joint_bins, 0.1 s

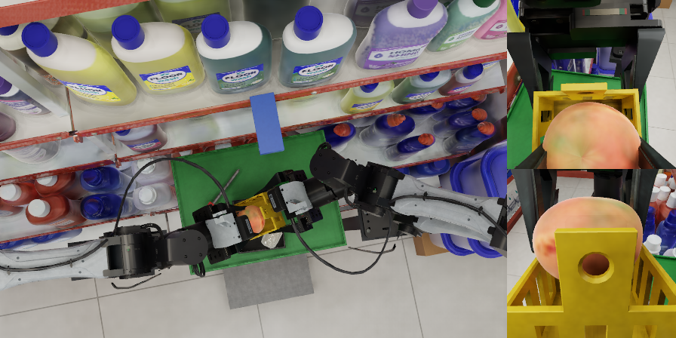R joints 62 57 20 4 -38 -20, 43 -12 126, -22 88 -42, 97 24 -1, 74. L joints -91 41 26 -15 -12 -7, 30 30 160, 19 -85 -50, -98 -22 0, 48. Camera -4 23 1370, 11 -1 -99, -13 -99 0

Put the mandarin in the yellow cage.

128 128 128 128 128 128 85 128 129 126 132 128 128 113
